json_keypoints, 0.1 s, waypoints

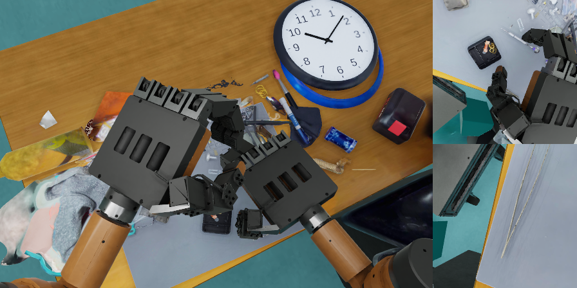R 553 4 23, -20 9 -98, -96 17 21, 82, tips -96 -66 155, -126 -150 148, -104 -171 142, -37 -90 43, -18 -109 36. L 588 58 252, -11 -71 -70, 99 -3 -13, 33, tips -96 78 145, -91 108 145, -68 125 143, -37 90 42, -19 109 35. Camera 444 150 760, 29 -12 -95, -10 -99 10
{"right": {"points": [576.2, -6.4, 140.1, 601.8, -4.5, 12.2, 503.6, 12.9, 33.5], "thumb": [-96.1, -66.5, 155.2], "index": [-126.1, -150.2, 148.2], "middle": [-103.8, -170.8, 142.3], "ring": [-37.3, -90.4, 42.6], "little": [-18.3, -108.7, 35.6]}, "left": {"points": [602.0, 142.9, 334.9, 614.8, 56.8, 248.1, 562.0, 58.6, 254.9], "thumb": [-96.4, 78.2, 145.0], "index": [-90.9, 107.7, 144.8], "middle": [-67.7, 125.5, 142.8], "ring": [-36.9, 90.4, 42.1], "little": [-18.6, 109.3, 34.5]}}

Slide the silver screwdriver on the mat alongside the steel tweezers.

{"right": {"points": [565.5, -19.8, 140.2, 590.4, -17.7, 12.5, 493.1, -1.2, 33.7], "thumb": [-95.6, -66.7, 155.0], "index": [-125.6, -149.6, 148.6], "middle": [-103.6, -170.6, 142.7], "ring": [-37.7, -90.8, 42.3], "little": [-18.9, -109.2, 34.6]}, "left": {"points": [602.8, 142.1, 334.7, 615.1, 56.0, 247.9, 563.1, 57.8, 254.6], "thumb": [-95.3, 78.4, 144.7], "index": [-91.3, 107.7, 143.6], "middle": [-67.8, 124.9, 141.3], "ring": [-37.3, 90.9, 41.7], "little": [-18.7, 109.6, 34.6]}}
